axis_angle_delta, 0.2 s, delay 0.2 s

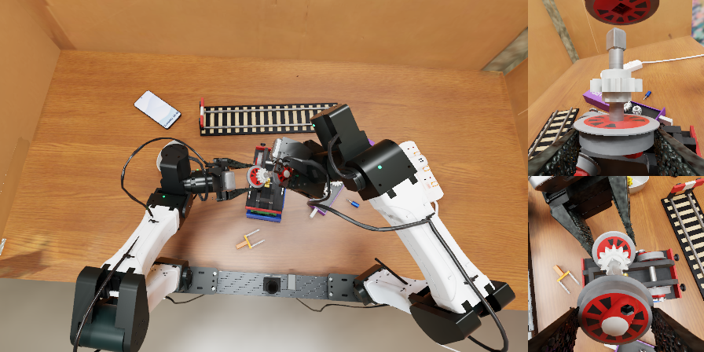R 235 -15 288, 14 56 -82, 98 -21 2, 47. L 249 68 205, 18 -97 -14, -96 -14 -26, 47. Camera 28 31 901, 31 1 -95, 5 -100 1

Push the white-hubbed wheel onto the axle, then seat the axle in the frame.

right position: 0.1 1.2 -0.2; rotation: 0.87 0.46 0.17 1.9; gripper: 3.0
left position: 0.0 0.0 0.0; rotation: 0.30 -0.56 0.77 0.1; gripper: 3.0
